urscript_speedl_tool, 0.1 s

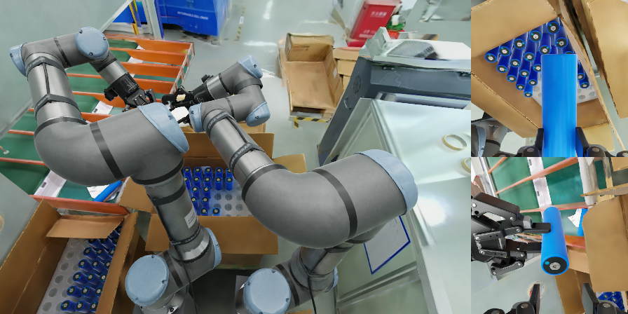R -190 564 612, -82 57 -7, 57 77 -28, 45. L -276 615 652, 55 79 -28, 46 -1 89, 33. Camera 1063, 2 79 62, 100 -3 0

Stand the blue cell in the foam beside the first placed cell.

speedl(in_tool([-0.001, -0.001, -0.004, 0.00, 0.00, 0.00]), a=5) # right
rq_move(126) # right
speedl(in_tool([0.002, 0.001, -0.005, 0.01, 0.00, 0.04]), a=5) # left
rq_move(255) # left
